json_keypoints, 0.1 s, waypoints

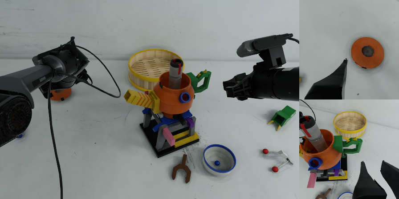R 410 -183 209, 74 32 -59, 39 -92 0, 33. L 575 307 61, 45 46 -77, 71 -71 0, 97. Camera 14 19 515, 74 -1 -67, 0 -100 1
{"right": {"points": [321.2, -221.4, 279.4, 400.1, -159.1, 208.7, 420.8, -207.9, 208.7]}, "left": {"points": [520.9, 252.3, 152.5, 616.7, 265.5, 60.5, 534.2, 348.3, 60.8]}}

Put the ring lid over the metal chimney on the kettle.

{"right": {"points": [321.8, -221.7, 279.0, 400.5, -159.0, 208.1, 421.6, -209.0, 208.2]}, "left": {"points": [525.9, 257.4, 147.6, 621.8, 270.2, 55.4, 539.1, 353.6, 55.9]}}
